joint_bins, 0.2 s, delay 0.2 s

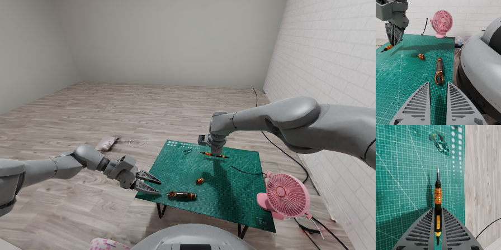R joints 36 -7 -128 -50 57 -41 18, 718 -135 44, 44 -9 -89, 87 -20 45, 13. L joints -8 51 101 -47 -57 -36 -70, 473 167 66, -3 -83 -56, -100 3 0, 40. Base. Camera 39 23 691, 84 0 -54, 1 -100 1

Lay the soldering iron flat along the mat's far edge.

125 129 126 133 125 134 130 0 128 128 128 128 128 128 128 87 128 128 128
